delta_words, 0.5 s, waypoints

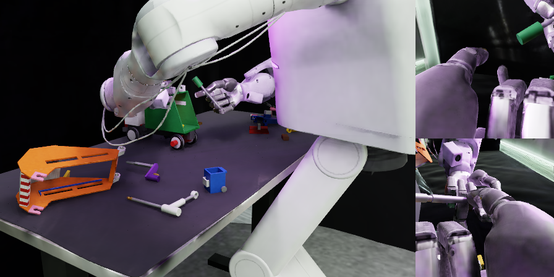R -8 155 1101, -41 -20 -89, 73 -65 -19, 4, tips -34 -89 193, -32 -98 191, -18 -75 99, 1 -78 91, 19 -87 80. L -79 95 1081, 85 -27 46, -28 50 82, 23, tips -43 79 196, -41 110 196, -17 75 101, 3 76 93, 21 82 84. Camera 338, 0 26 97, 100 0 0

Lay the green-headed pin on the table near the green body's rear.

R right 25 down 68 away 14 tipaway 33 tipright 1 close 4i500500500 L right 0 tipaway 0 open 3t500501500i500500500
